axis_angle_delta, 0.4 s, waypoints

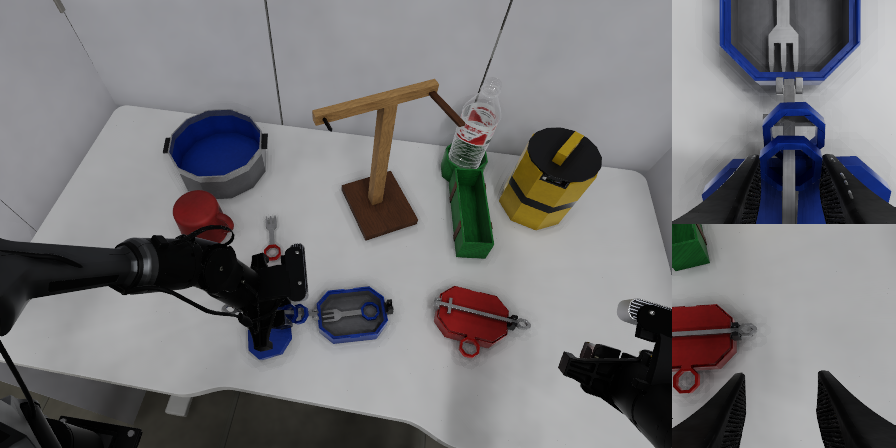R 207 -338 205, 61 -9 -79, -15 -99 0, 36. L 247 80 56, 12 -33 -94, -96 -29 -2, 31. Camera 20 -46 716, 52 9 -85, 17 -98 0

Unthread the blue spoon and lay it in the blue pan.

right position: 0.0 0.0 0.0; gripper: 3.6
left position: -0.3 1.8 1.3; rotation: -0.83 0.41 0.37 8.3; gripper: 2.5
